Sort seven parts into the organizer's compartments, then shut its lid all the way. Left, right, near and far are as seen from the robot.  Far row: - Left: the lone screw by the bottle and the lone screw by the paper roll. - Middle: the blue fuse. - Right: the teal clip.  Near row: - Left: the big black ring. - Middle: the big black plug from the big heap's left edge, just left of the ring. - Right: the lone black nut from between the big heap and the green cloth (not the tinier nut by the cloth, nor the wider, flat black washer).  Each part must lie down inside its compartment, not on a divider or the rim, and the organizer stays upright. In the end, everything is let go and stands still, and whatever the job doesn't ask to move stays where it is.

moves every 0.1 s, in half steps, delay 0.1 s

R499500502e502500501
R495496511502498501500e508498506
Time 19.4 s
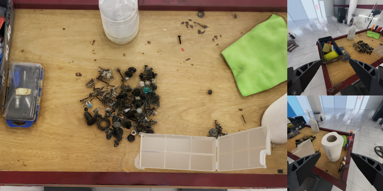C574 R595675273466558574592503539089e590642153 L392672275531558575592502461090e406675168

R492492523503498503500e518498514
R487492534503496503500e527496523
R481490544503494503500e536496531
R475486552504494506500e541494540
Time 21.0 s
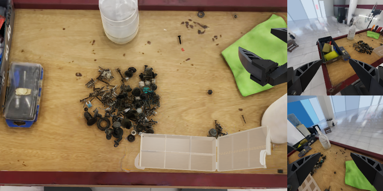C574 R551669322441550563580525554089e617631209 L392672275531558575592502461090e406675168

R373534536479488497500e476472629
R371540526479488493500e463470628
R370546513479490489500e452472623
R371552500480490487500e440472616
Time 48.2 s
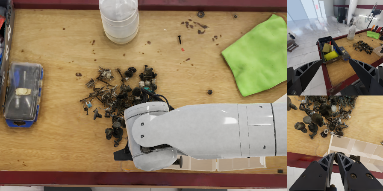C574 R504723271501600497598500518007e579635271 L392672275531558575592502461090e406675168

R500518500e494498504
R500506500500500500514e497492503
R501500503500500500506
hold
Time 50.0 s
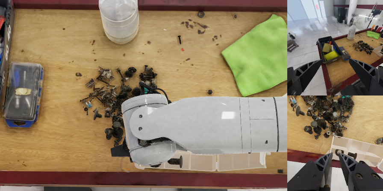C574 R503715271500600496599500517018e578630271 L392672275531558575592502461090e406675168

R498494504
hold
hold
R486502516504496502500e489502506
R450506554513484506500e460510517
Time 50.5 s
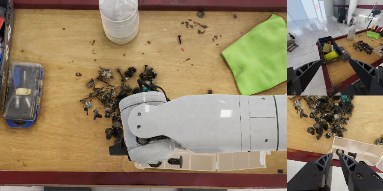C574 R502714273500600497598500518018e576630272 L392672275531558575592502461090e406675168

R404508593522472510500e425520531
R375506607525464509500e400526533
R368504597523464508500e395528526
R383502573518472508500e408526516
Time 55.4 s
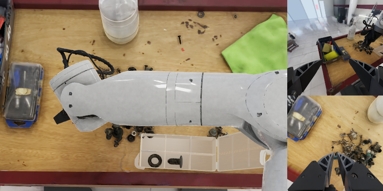C574 R469714299489598518585500553009e552631279 L392672275531558575592502461090e406675168

R547510477497480492491e511428496
R574512476495480487491e513412490
R598512471492484483491e513402481
R618508469487490481491e514396473
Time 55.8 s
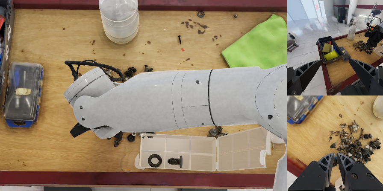C574 R480716293492599512576498565009e554617277 L392672275531558575592502461090e406675168

R634502467485496480491e515398465
R636492470483504484491e517402457
R626484468482510486491e516414454
R608478473485514489491e515430456
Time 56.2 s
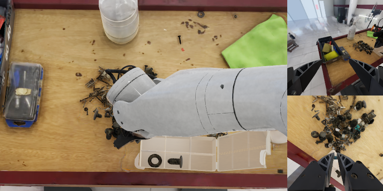C574 R505715285503600499575498566009e557597270 L392672275531558575592502461090e406675168

R579480474489512495491e512448464
R548486484495508498491e508468477
R520494494e502488490
R504498500
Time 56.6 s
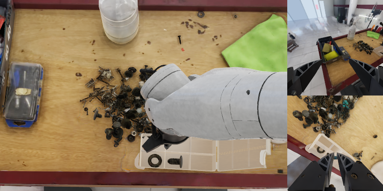C574 R519712280506599492580500561009e559587264 L392672275531558575592502461090e406675168

hold
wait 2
R504512500
R507524499
R508530497
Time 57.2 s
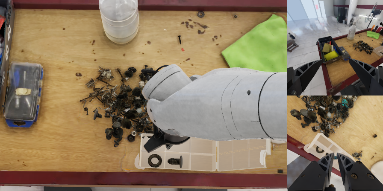C574 R519714280506599492579500561009e559588265 L392672275531558575592502461090e406675168

R508528497
R507528499
R504518500
R502518501
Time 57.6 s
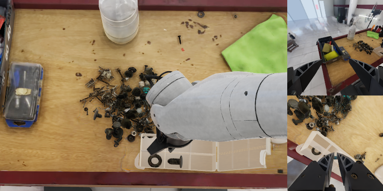C574 R521719279506599492579500561009e559591267 L392672275531558575592502461090e406675168

R498524504
R500530500
R499528502
R501518503
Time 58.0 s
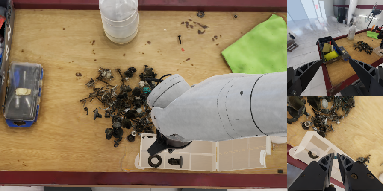C574 R521724279506599492580500560009e558594269 L392672275531558575592502461090e406675168

R501506503500498500514
R499502502500498500506
hold
hold
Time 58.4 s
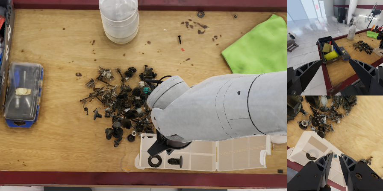C574 R521725279506599492579500561015e558596270 L392672275531558575592502461090e406675168

hold
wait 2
R500488500
R500476500
R499468502
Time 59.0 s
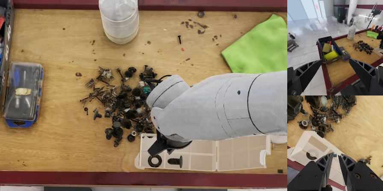C574 R521724280506599491579500561015e558595269 L392672275531558575592502461090e406675168

R500480500
R502482501
R506478501
R507472503
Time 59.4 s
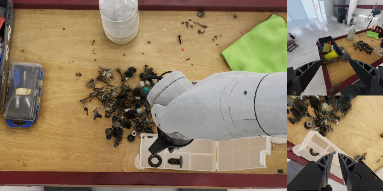C574 R522719280507599492579500561015e559591266 L392672275531558575592502461090e406675168

R508472501
R508472501
R504482502
R500494500
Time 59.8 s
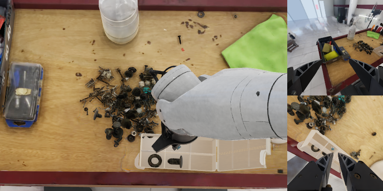C574 R523714281506599492579500561015e561588264 L392672275531558575592502461090e406675168

hold
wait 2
R502500501e498498499
R508506506497502501500e493500501
R520512515494502499500e487502505
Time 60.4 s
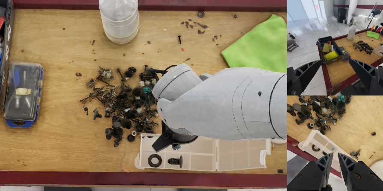C574 R523714281505599490579502561015e561588264 L392672275531558575592502461090e406675168

R530516526493500497500e479506508
R541518531491500496500e473508512
R551518533489502495500e470508513
R564512539488504493500e467510512
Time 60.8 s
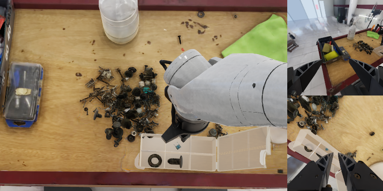C574 R529717285506598484579505561015e557589265 L392672275531558575592502461090e406675168

R572506540487504490500e464512513
R576496542489504486500e464512513
R576488540490504487500e465512511
R572480540490506487500e466510509
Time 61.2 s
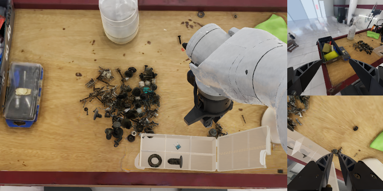C574 R543717292512596473581506558015e550591268 L392672275531558575592502461090e406675168

R567474536492506483500e468512508
R557472534496504485500e472510505
R545472526496504489500e476508505
R534478522498504490500e483508504
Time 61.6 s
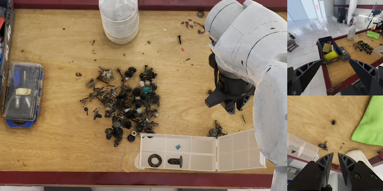C574 R556711299519592466584502554015e544593269 L392672275531558575592502461090e406675168

R520486515499502493500e489506504
R508494506e495504502
R504500502
hold
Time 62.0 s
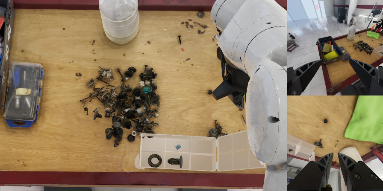C574 R558709300522591466585500553015e542594270 L392672275531558575592502461090e406675168

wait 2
R503512499
R504524495500502500500
R505528493
R506528496e462520507
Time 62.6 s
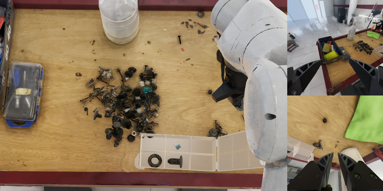C574 R559712299521591465585500553015e542595270 L392672275531558575592502461090e406675168

R506528496e456522507
R511524494500500496500
R509526495
R505520498
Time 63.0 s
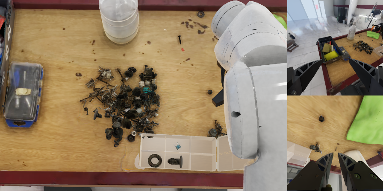C574 R560719298521591465585500552015e536600272 L392672275531558575592502461090e406675168

R503520497e483516504
R506524496502502501500e482518505
R508526492
R508526491
